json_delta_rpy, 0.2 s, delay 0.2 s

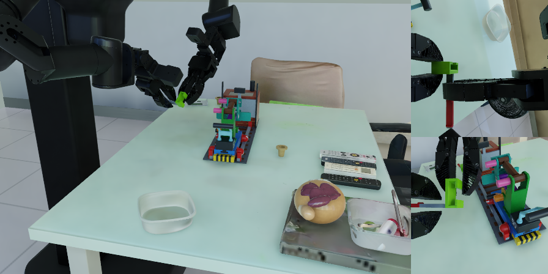R 197 11 200, 16 69 -71, -24 -67 -70, 17. L 245 34 204, -24 -67 -70, -94 33 1, 18. Camera 648 -1114 556, -26 89 -37, 96 28 0

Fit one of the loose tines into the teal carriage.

{"right": {"position": {"x": 6.3, "y": -7.5, "z": 25.9}, "rotation": {"roll": -0.2, "pitch": -3.3, "yaw": 3.8}, "grip": 0.17}, "left": {"grip": 0.00}}
